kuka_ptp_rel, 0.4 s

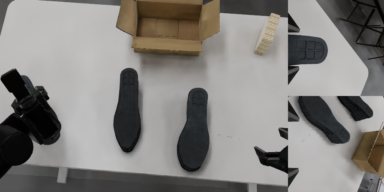R joints 12 -73 4 -121 -55 34 16, 417 -284 172, 51 49 -71, 70 -72 0, 79. L joints -10 51 -29 -104 90 7 74, 468 405 96, 50 49 -72, 70 -72 0, 60. Camera 142 6 1094, 36 5 -93, 15 -99 0

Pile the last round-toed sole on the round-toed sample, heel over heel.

R: PTP_REL {A1 0.00, A2 -0.06, A3 0.00, A4 0.07, A5 0.09, A6 0.00, A7 0.06}
R: GRIP(79.4)
L: PTP_REL {A1 -0.19, A2 0.93, A3 0.82, A4 -1.73, A5 1.27, A6 0.70, A7 1.44}
L: GRIP(26.9)
